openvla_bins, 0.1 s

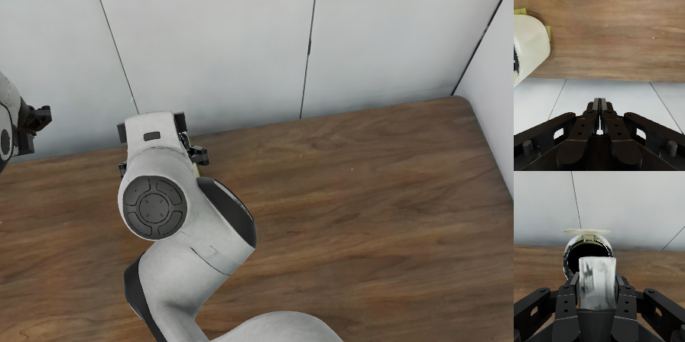R -148 -26 905, -12 -20 97, 98 -19 8, 37. L -396 -68 948, -7 19 98, -98 19 -11, 1. Camera 1073, 0 -47 -88

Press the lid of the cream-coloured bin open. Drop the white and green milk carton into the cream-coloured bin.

124 126 132 128 127 128 110 128 128 128 128 128 128 1
